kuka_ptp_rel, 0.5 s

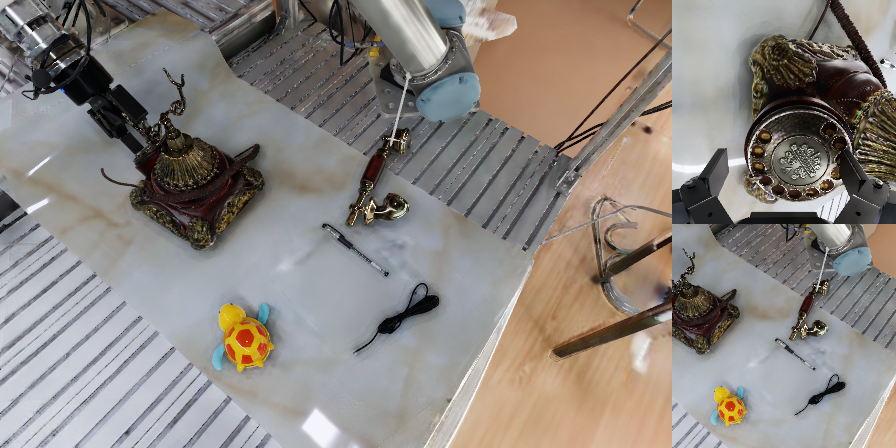R joints -48 -51 59 -64 -66 116, 557 -244 78, -5 67 -74, -16 73 67, 88. Camera 732 300 656, -40 -28 -87, -62 78 3

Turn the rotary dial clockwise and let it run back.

PTP_REL {A1 -0.27, A2 -0.29, A3 -0.08, A4 0.56, A5 -0.51, A6 20.38}
